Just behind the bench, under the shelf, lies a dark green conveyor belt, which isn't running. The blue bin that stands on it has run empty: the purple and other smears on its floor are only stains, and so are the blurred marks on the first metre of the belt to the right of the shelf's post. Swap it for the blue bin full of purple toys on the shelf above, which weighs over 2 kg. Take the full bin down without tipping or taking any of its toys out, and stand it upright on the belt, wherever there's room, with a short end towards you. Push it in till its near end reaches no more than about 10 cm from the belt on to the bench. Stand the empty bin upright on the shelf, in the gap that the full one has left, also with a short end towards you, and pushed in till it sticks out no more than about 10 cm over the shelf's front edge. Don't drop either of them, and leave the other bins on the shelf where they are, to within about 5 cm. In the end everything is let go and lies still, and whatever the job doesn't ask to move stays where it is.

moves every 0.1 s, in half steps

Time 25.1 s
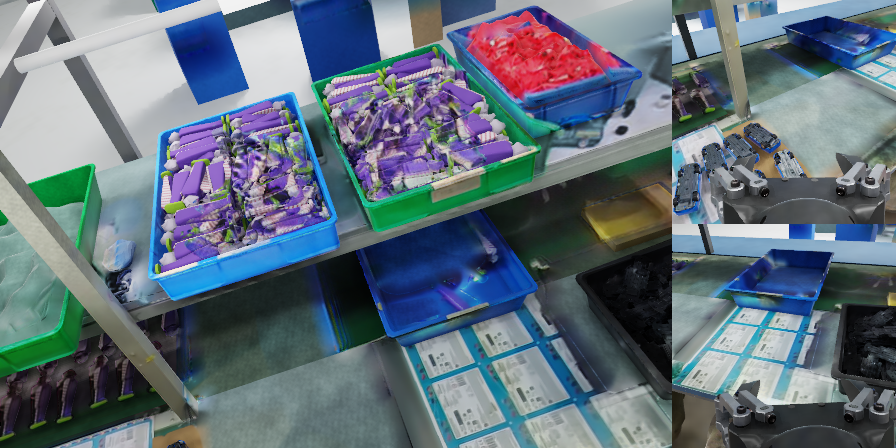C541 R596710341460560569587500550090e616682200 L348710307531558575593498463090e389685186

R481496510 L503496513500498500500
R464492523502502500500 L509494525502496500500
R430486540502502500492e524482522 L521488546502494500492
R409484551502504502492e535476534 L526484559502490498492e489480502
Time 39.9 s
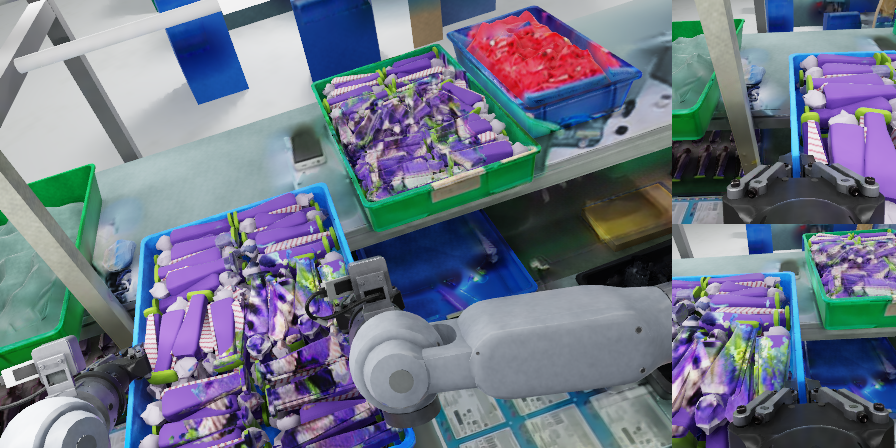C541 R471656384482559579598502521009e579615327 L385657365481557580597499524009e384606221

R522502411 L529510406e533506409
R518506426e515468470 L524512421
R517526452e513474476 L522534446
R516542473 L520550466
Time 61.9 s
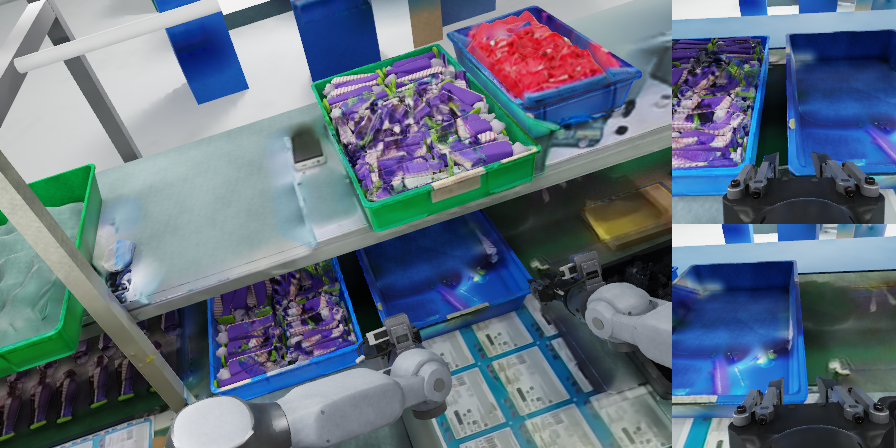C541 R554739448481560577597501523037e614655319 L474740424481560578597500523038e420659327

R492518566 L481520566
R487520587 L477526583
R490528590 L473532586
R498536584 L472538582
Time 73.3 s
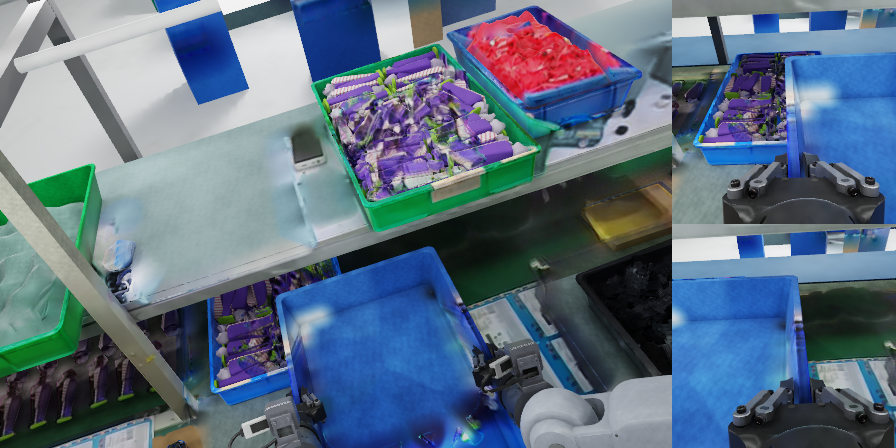C541 R512716393482557580598501522016e613644317 L428718377482556581597499522017e372643279

R395484430 L393486429
R395484430 L395484430
R398468432502498498490 L398468432502498498490
R403454438 L402454435
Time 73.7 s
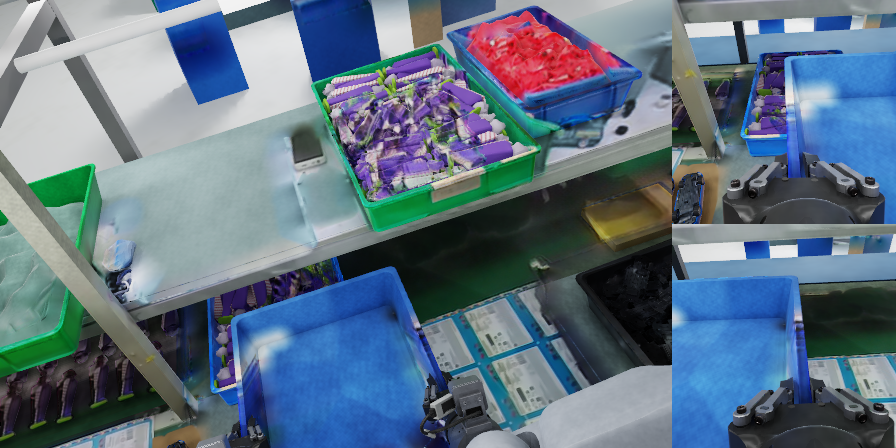C541 R491711379482557580598501522017e594640331 L407713363482556581598500522017e362656243

R419428449506498499490 L417424449506496499490
R434404463508500502490e421422507 L433398462510496502490
R456386476510500502490e451402483 L453376479512498503490
R470372487512498501490 L467364491514500503490
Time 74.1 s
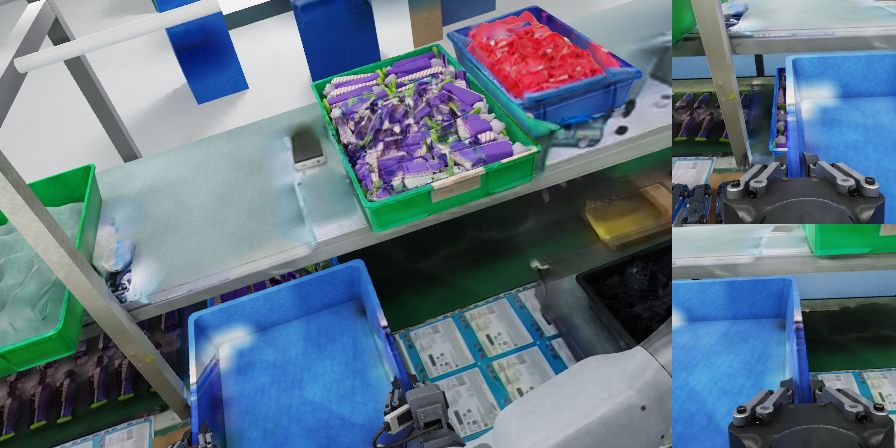C541 R479692372481553582598500522017e580626332 L395694355481553582597499523017e366671221

R477370493512500503490 L475360494515500505490
R479374493512500503490e496416454 L477364495514498503490
R482392498510498502490e497414448 L480382500512498503490
R485404505510498502490 L482394506511500505490
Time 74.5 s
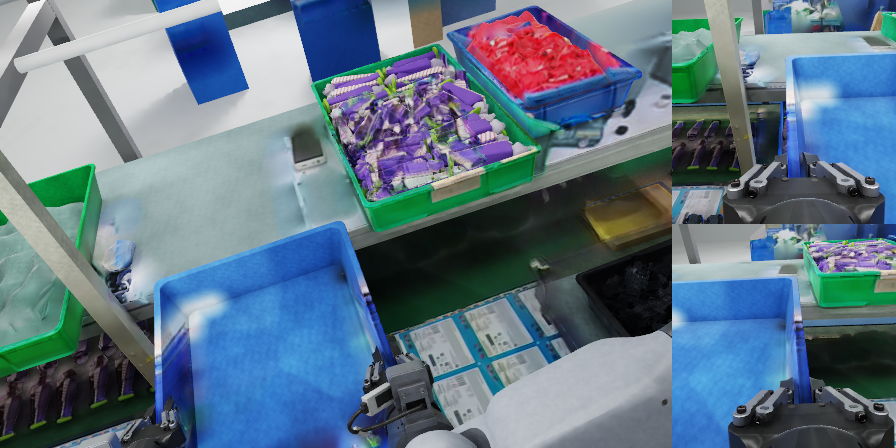C541 R475668370480547586598501522016e579612324 L392671354480547586597498523017e365672223

R485438523 L482430527507500504490e489462524
R482462543e498478483 L482454545
R480484573497500497490e493490494 L477478575498500500490
R476490597 L474486599496500499490
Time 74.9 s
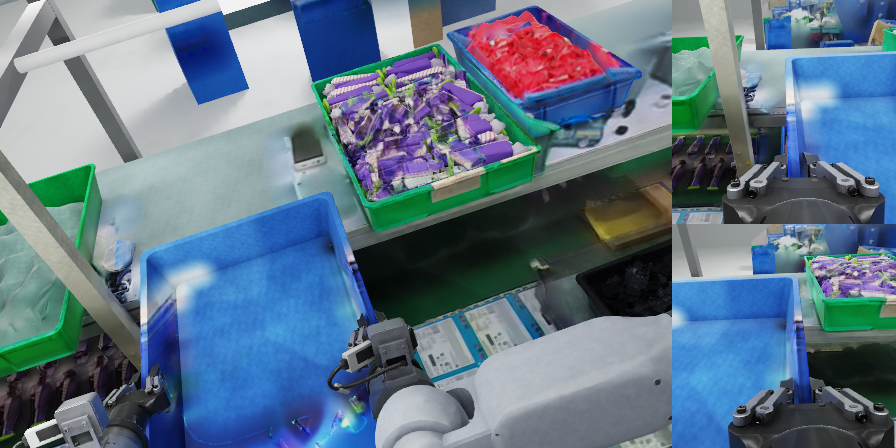C541 R472660381480547586598500522016e579608322 L388663365480546587597499523017e363663232

R472498615494500499490 L471494614494498499490
R473500621492500498490 L471496623494500499490
R472498625492500498490 L468494626494500499490
R470498626494500499490 L466494626494498499490
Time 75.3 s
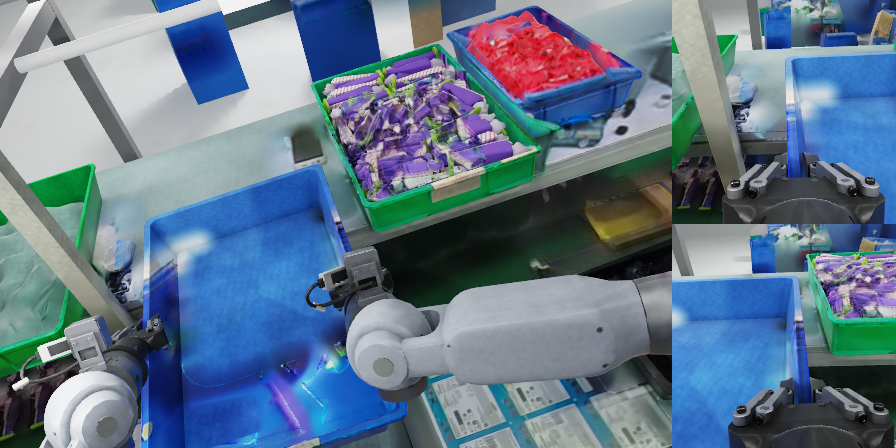C541 R466659406481551584597500522016e574613327 L382662389481550584597499523017e363648250

R470496626494500499490e454542539 L466494628494498499490
R470496625494502499490e448544540 L468494626494500499490
R470498625492502500490 L466494626494498499490
R470496625492500498490 L466494626494498499490e550434599
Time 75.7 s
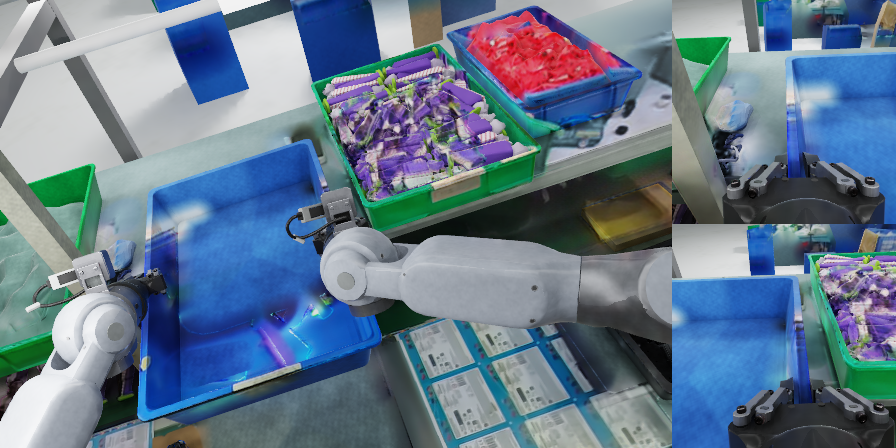C541 R460658431482555582598500522017e563619333 L376661415482554582597498523017e369638270

R475496613 L471492612e554436590
R476496597496500501490 L471490596496498501490
R482510570 L478504571
R489522551 L484518552
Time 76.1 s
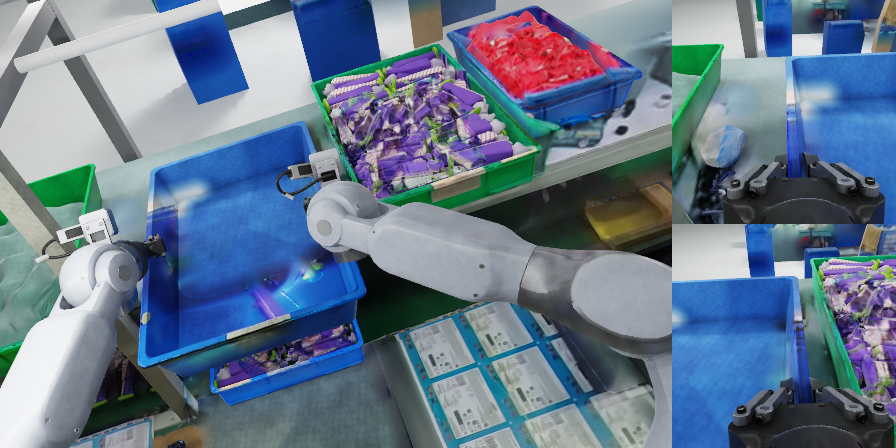C541 R456658449481556581598501522016e551623336 L372660432481556581597499523017e378629285

R492532527 L490528528e521484523
R497532514 L495528515e516480512
R497520505 L494512507
R498510502 L497504503
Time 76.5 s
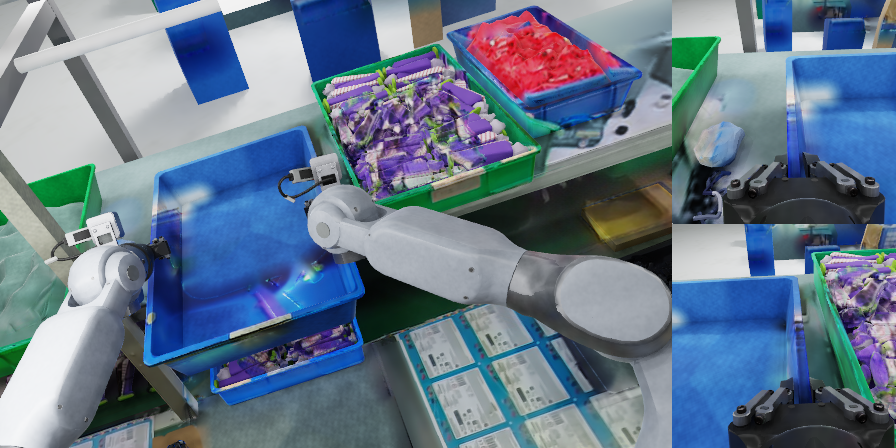C541 R455662452481557580598501522016e548626337 L372665435482556581597499523017e380627287

hold
hold
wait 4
R500502498498500498514 L498498502500500500514
R500502498498500500514 L498498500500500500514
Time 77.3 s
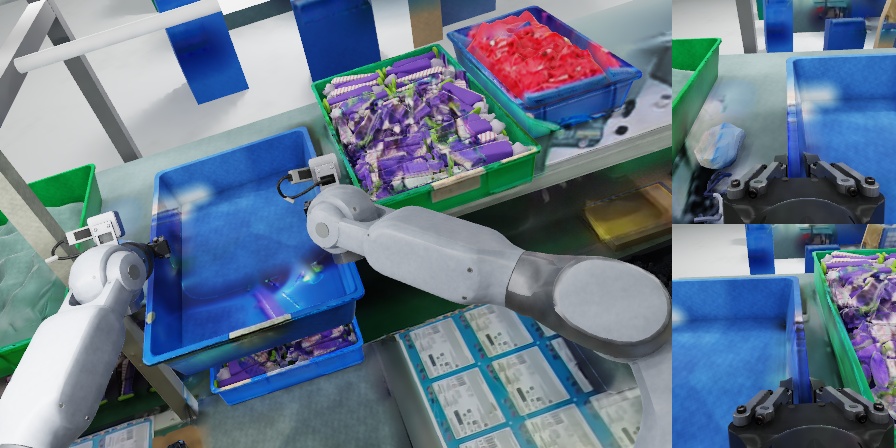C541 R455663452482557580598500522021e548626337 L371665435481556581597500524022e381627288

R500500500500500500512 L500500500500500500511
L506502499
L508502500
L506502499
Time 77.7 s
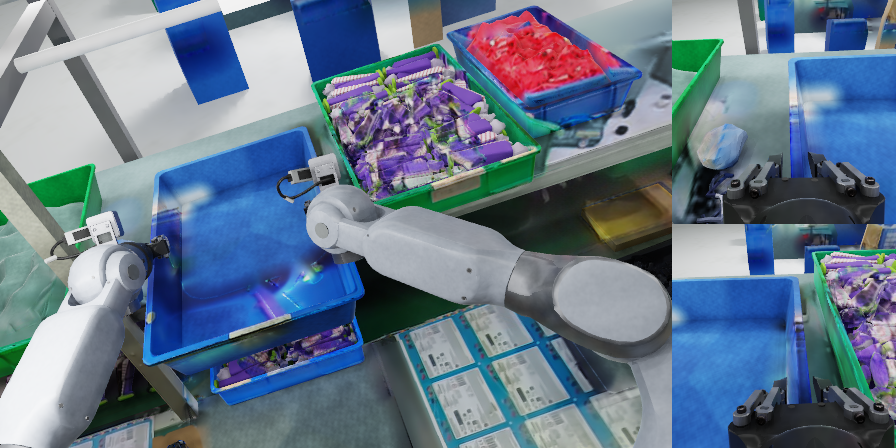C541 R455663452482557580598500522029e548626337 L371664435480556581597500524029e381627288

L504502501
R501478496 L503478495
R502456490 L502456490
R505436479 L507434477
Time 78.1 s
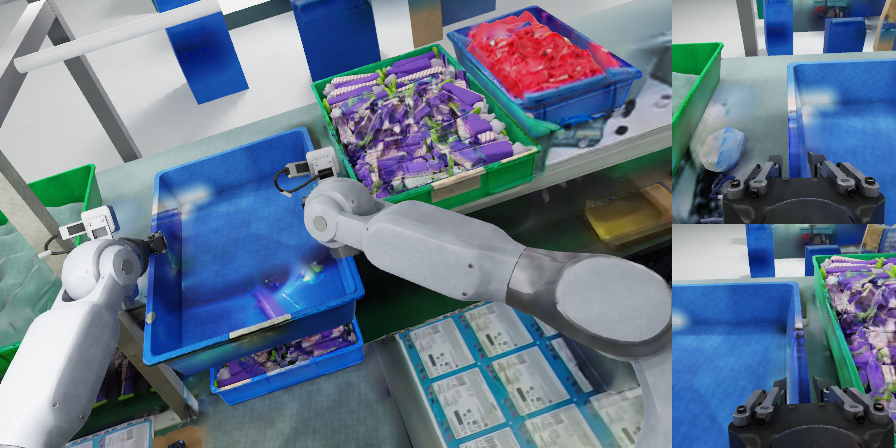C541 R455658450482557580598500522029e549624336 L371660433481556580597500524029e380625285

R505432466 L512430466e503458468
R504454435503494503500 L526452438504500501500e485464437
R503478411505492503500 L530478412505498503500
R503500384504490501495 L547502388504498501495
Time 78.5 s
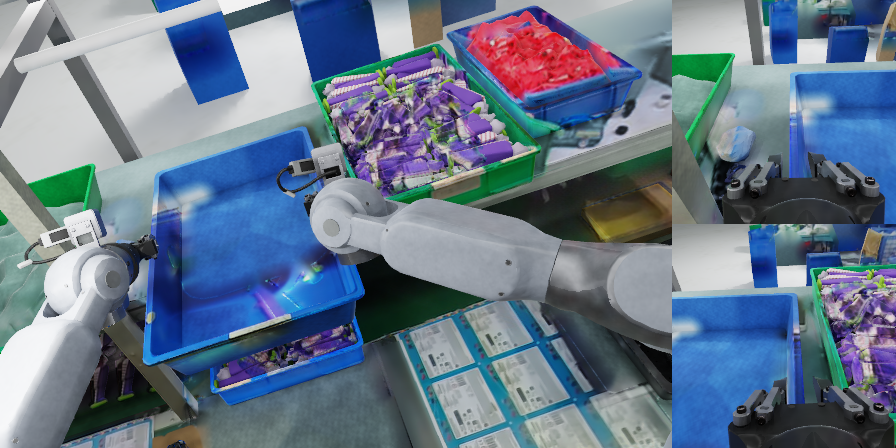C541 R458649437480555581597501524029e559618333 L375651419478554581596499526028e376622273

R498502369506486499495 L561502374506500501495
R502502363506486499493e577498484 L568498370507502504494e461526397
R504504364506486501495e569504487 L566500369507500504500e468534403
R500502363506486501494 L564500369505500503495
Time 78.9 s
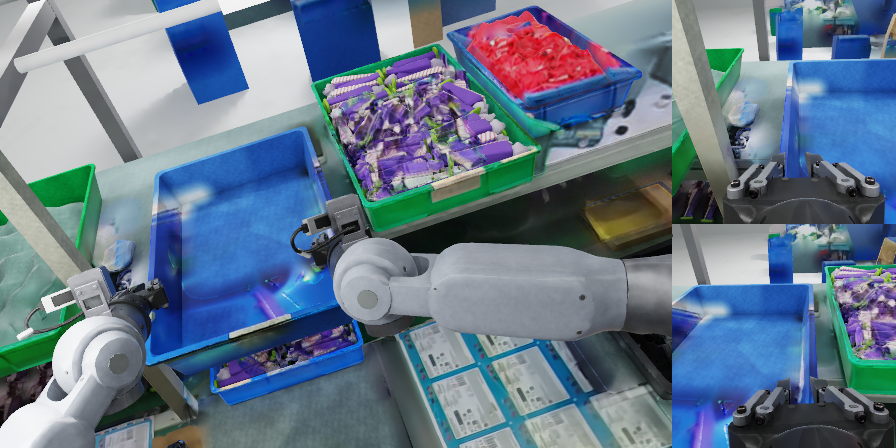C541 R460650411473551582595501531021e574616329 L385651392475550583596500529022e368629253

R506502364506488499500 L562500370506502501500
R503498367508486502495 L561498374508500502494
R506500372508486502500e541500482 L558498376508500502500
R505512395506490501500e526504492 L553506399508502502500
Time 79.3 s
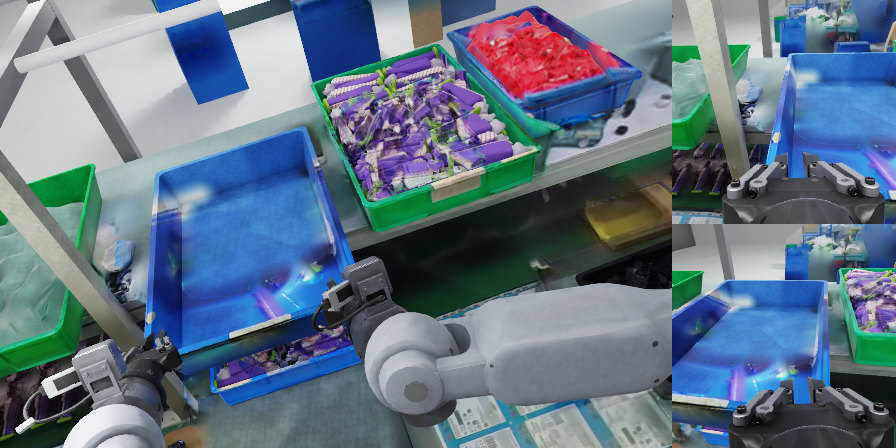C541 R462650386466546582593501538016e582615325 L395652367474546585595499530016e363644241

R501522414504492501500 L542516423505502503500
R497554448 L530552456
R492578472 L523576480
R492590492 L515586497
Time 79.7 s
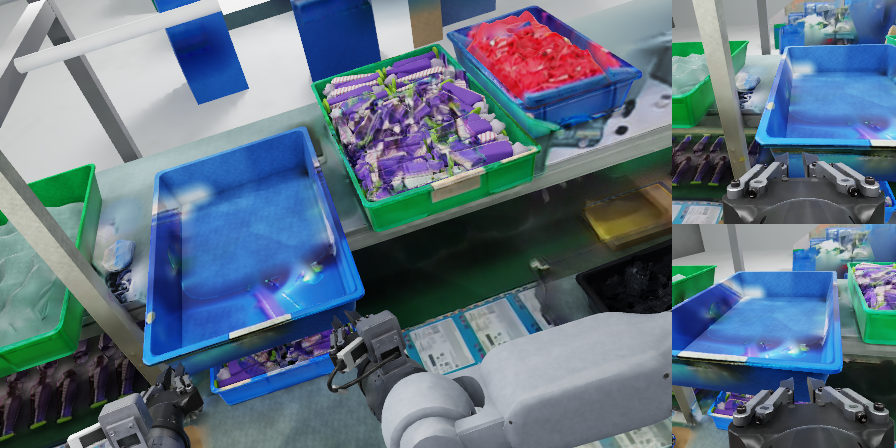C541 R461660377464544582592501540016e582617327 L400662359473544586595499530016e362654237

R489576502 L511576507
R489544520e486504507 L501546523
R489524530e491498502 L495524534
R494504538 L488504534
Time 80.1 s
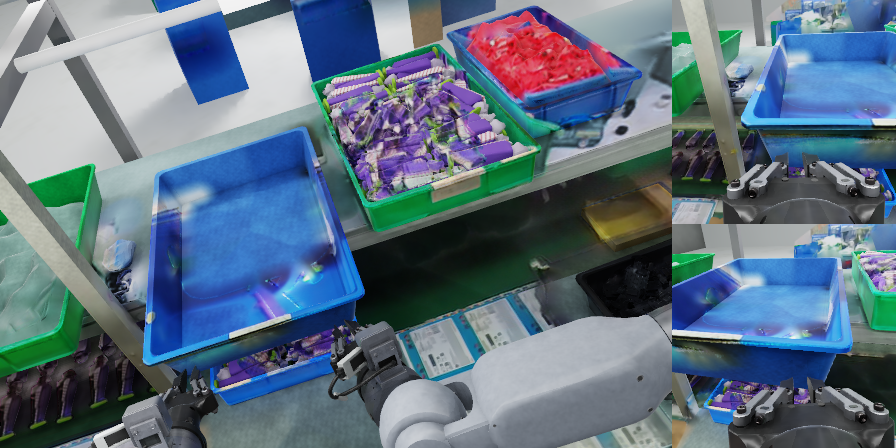C541 R459668381464545581591501541016e580619329 L401670364474544586596499529016e362652238

R493502531 L488504528
R490502537 L488502536
R488502544 L486502546
R487502561 L481502557
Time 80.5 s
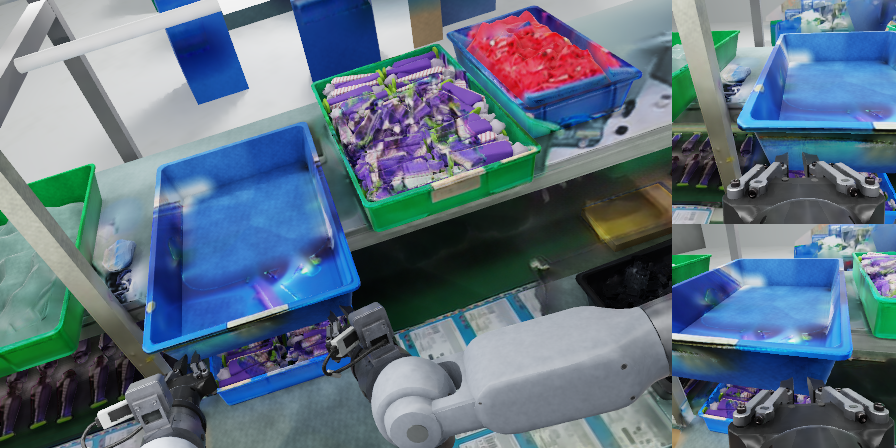C541 R457668389463545581591500541016e578621330 L399670372475544586596499529016e363645243

R484502570 L479502567
R485502579 L475502574
R484502580 L472502578
R484500580 L472502578
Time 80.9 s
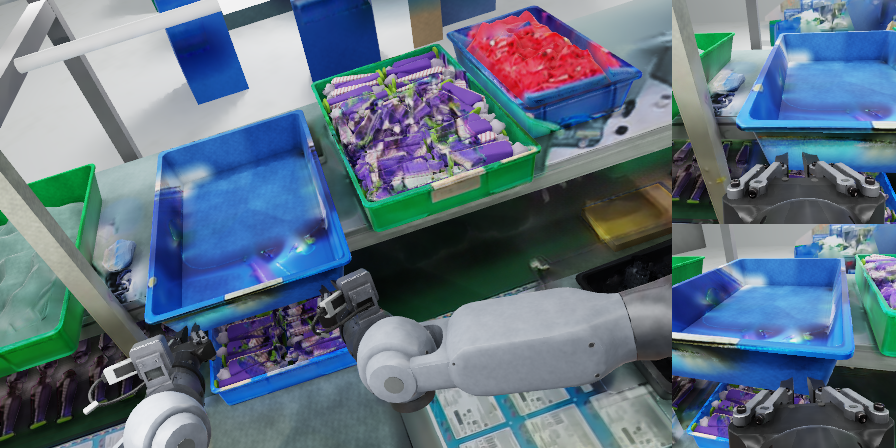C541 R453668404463545581591500541016e575623333 L396671387475545586596499529016e366634252

R484500582 L472500578
R484500582 L474498578
R486502583 L474500578
R489502567 L477500565
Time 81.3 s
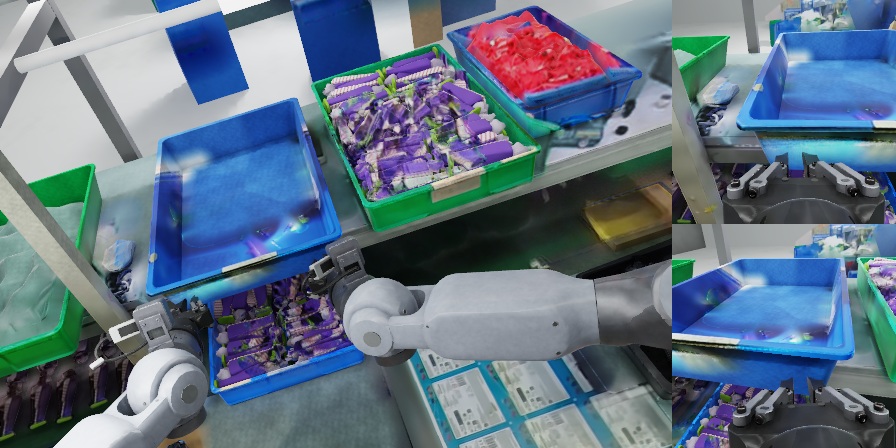C541 R450668420463545581591501541016e570625335 L392671402474545586596500529016e370627262

R492502554 L480498551
R496502528 L488498526
R500502510e499512506 L494498509
Re501510504
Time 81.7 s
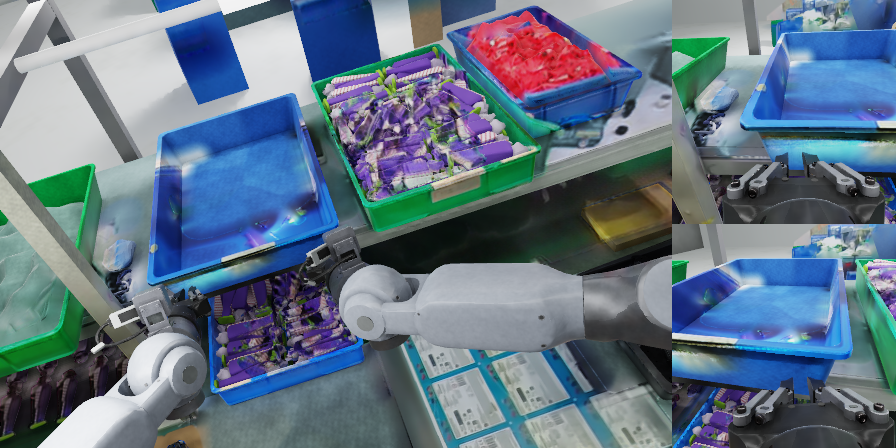C541 R449668425464545581591500541016e568627336 L390671407474545586596500529016e372625266

hold
hold
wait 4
R503496484 L505496485
R507494469 L509494467
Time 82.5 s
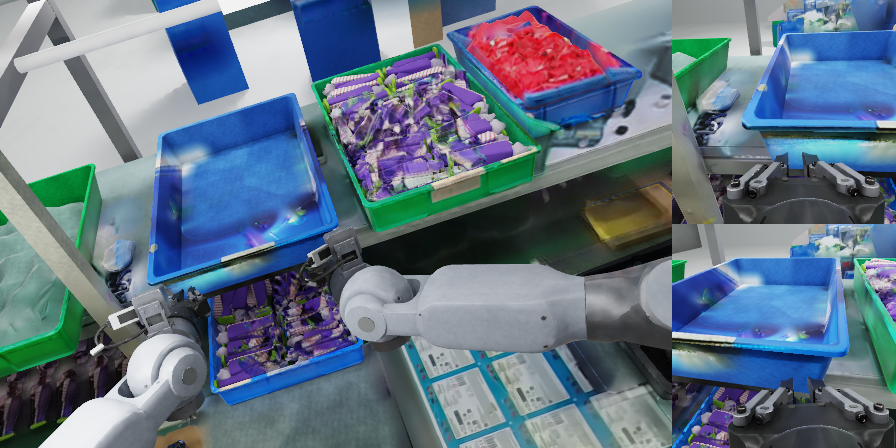C541 R450668423464545582592500540016e569627336 L390670405473544586595499530016e371626265

R509488441500498500514 L515492444500500500515
R511486425500498500514 L518490428500500500515
R510486420500498500520 L523490425500502500520
R509488422500496500513 L524490428500502500513
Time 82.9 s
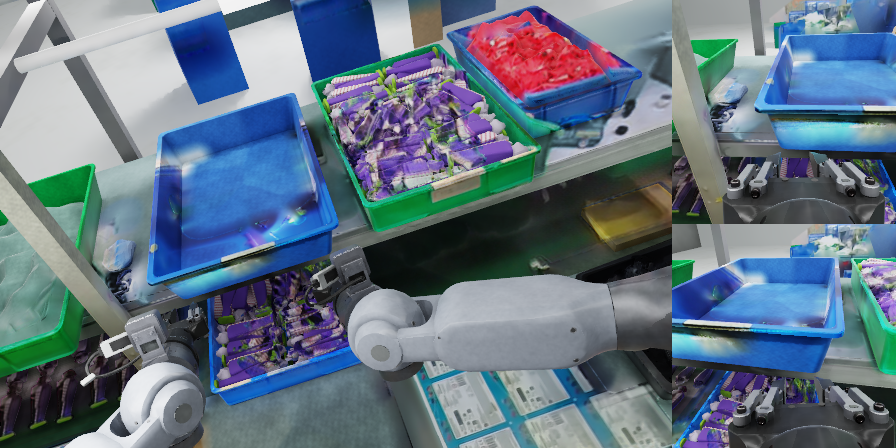C541 R453666410464546582592500540035e573624334 L393667392473544586595499531035e368630256

R507490442502496500512 L518494445500502500512
R503492458502498500507 L516496463500502500506
R501498478 L507500479
R498498489 L504502491
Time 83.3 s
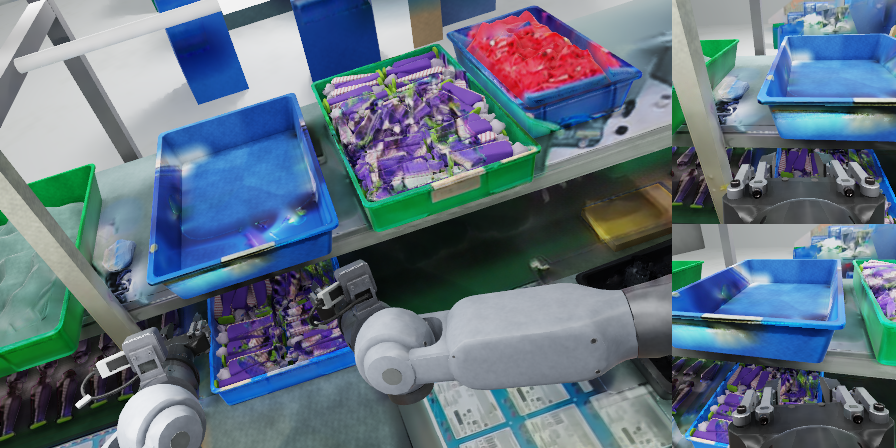C541 R454665403464545582591500541044e576623332 L395666386473543586595499530044e366634251

L500504498
L500504498
L500504498
hold
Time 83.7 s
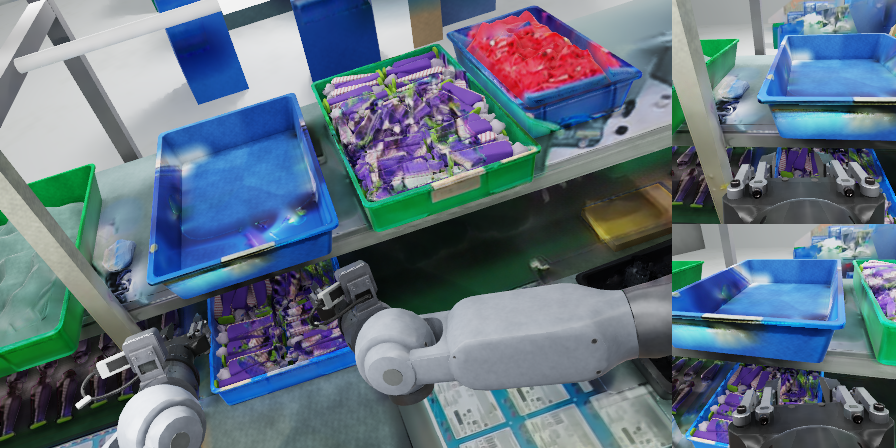C541 R454664403464545582591500541044e576623332 L395667386473544586595499530044e366634251

hold
hold
hold
hold
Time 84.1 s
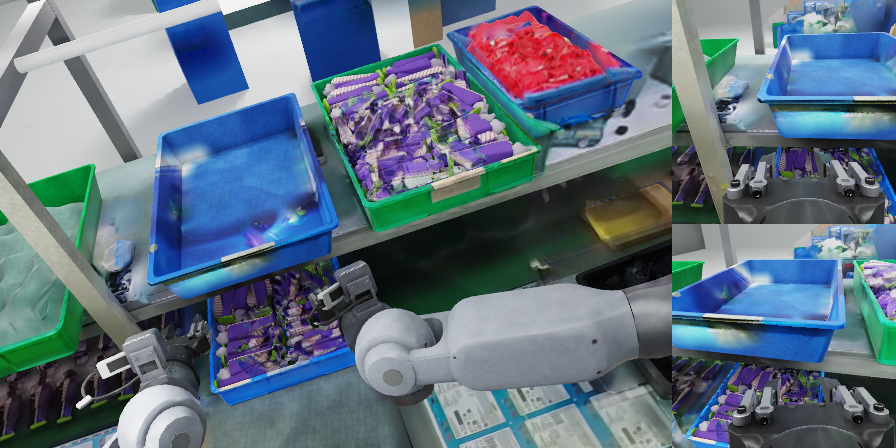C541 R454664403463545582591500541044e576623332 L395667385473544586595499530044e366634251

hold
hold
hold
hold
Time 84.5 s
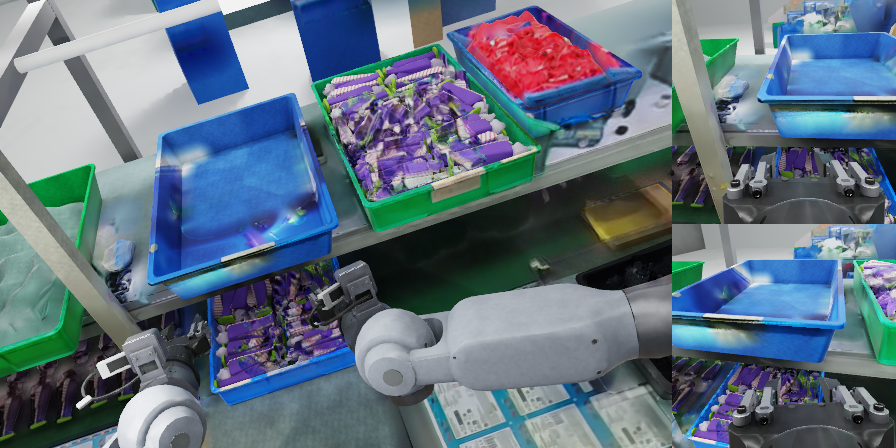C541 R454664403463545582591500541044e576623332 L395667385473544586595499530044e366634251

done
